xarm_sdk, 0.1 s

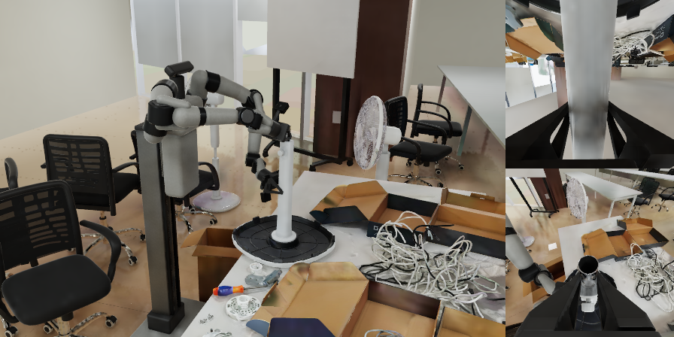R 452 2 475, 30 83 -46, 94 -35 -1, 24. L 450 8 247, 88 -42 -24, 43 90 0, 52. Camera 914 -1655 968, -32 88 -34, 94 34 0
right.set_servo_cartesian([452.4, 1.6, 474.7, -178.8, -62.3, 68.7])
right.set_gripper_position(223)
left.set_servo_cartesian([449.6, 8.4, 246.7, -179.1, 76.1, 155.4])
left.set_gripper_position(487)

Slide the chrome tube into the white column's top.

right.set_servo_cartesian([450.8, 3.9, 473.7, -178.7, -62.3, 68.7])
right.set_gripper_position(440)
left.set_servo_cartesian([446.2, 9.5, 240.8, -179.1, 74.4, 155.8])
left.set_gripper_position(104)
